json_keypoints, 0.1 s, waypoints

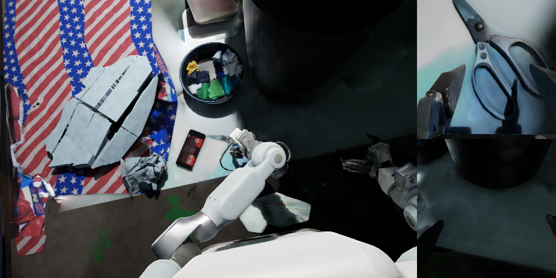R 287 -339 211, 77 19 -61, 25 -97 1, 101. L 397 3 34, 40 26 -88, 57 -82 1, 66. Camera 160 5 1157, 24 9 -97, -18 -97 -14
{"right": {"points": [195.0, -362.5, 284.2, 271.8, -280.5, 210.3, 302.7, -397.9, 211.8]}, "left": {"points": [348.8, -29.1, 139.5, 421.7, -32.9, 34.9, 372.8, 38.2, 33.9]}}

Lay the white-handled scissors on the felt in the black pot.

{"left": {"points": [369.2, -21.1, 145.5, 437.7, -15.0, 38.2, 375.7, 44.3, 36.3]}}
